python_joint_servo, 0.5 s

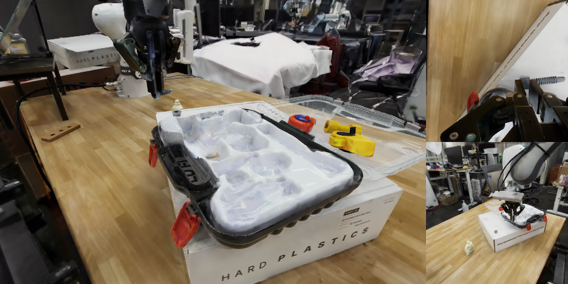R joints 4 -5 -6 -145 -2 138 84, 446 -16 218, -3 -1 -100, 100 7 -3, 10. Camera 196 -368 330, 67 55 -50, 64 -77 0
arm.servo_j([0.062, -0.094, -0.097, -2.524, -0.027, 2.403, 1.464])
arm.gripper.move(0.010)

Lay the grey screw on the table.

arm.servo_j([0.146, -0.071, -0.044, -2.655, 0.000, 2.583, 1.216])
arm.gripper.move(0.000)
